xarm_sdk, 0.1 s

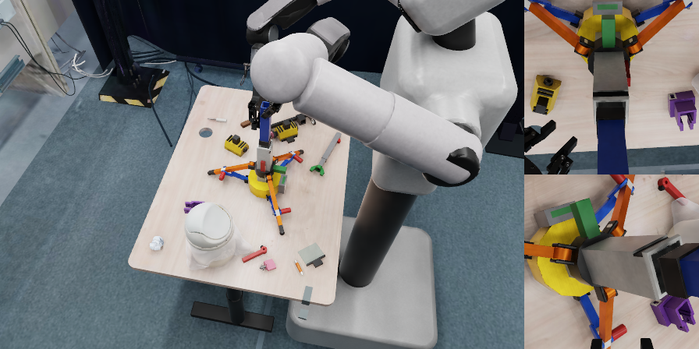R 394 -148 212, -4 60 -80, 34 76 56, 26. L 353 -81 346, 50 -2 -87, 5 100 0, 26. Camera 214 696 1121, 11 -59 -80, -98 -19 0
right.set_servo_cartesian([394.4, -148.0, 211.9, 145.1, -13.4, 165.1])
right.set_gripper_position(319)
left.set_servo_cartesian([353.3, -80.8, 345.6, -179.8, 30.1, 177.5])
left.set_gripper_position(312)

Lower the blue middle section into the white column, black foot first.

right.set_servo_cartesian([394.5, -147.9, 211.8, 145.0, -13.3, 165.0])
right.set_gripper_position(316)
left.set_servo_cartesian([353.2, -81.0, 341.5, -179.7, 29.6, 177.6])
left.set_gripper_position(172)
